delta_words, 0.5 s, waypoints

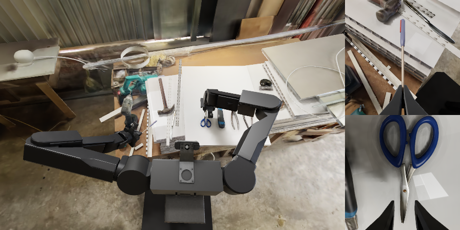R 221 997 617, 0 100 -1, -100 0 4, 24. L -183 986 453, 54 64 54, 71 -1 -70, 2. Camera 1281, 0 86 51, 100 0 0

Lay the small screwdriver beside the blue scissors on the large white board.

R left 25 up 39 near 34 ccw 20 open 1 L right 65 up 31 away 33 tipaway 1 cw 21 close 2
